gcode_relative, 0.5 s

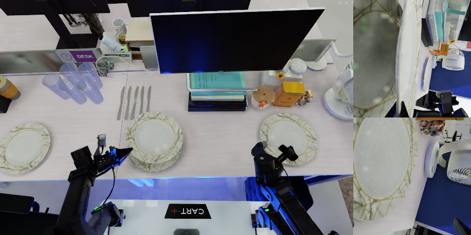R 227 -378 117, 63 -65 -43, 31 -29 90, 87. L 254 239 108, 54 -77 -33, 18 -27 94, 4. Camera 7 11 927, 43 4 -90, 0 -100 -4

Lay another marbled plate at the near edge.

T1 G91 G1 X0.0 Y0.0 Z0.0 A0.0 B0.0 C0.0 S87.8
T2 G91 G1 X0.0 Y0.2 Z1.8 A0.0 B0.5 C-0.3 S0.0
